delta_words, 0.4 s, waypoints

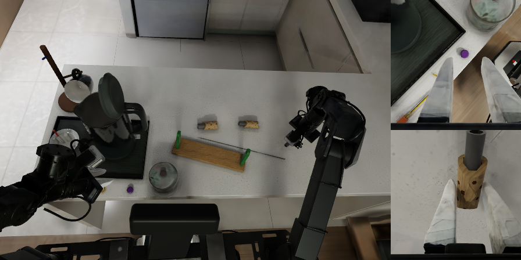R 467 827 442, 4 100 2, -64 1 77, 26. L -191 682 219, 50 75 43, 70 -6 -71, 28. Camera 871, 8 87 48, 100 -9 0

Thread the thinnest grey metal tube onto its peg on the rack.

R left 35 up 38 near 12 tipaway 1 cw 2 tipleft 3 close 2 L right 19 down 2 away 3 tipnear 5 ccw 3 tipright 6 close 1
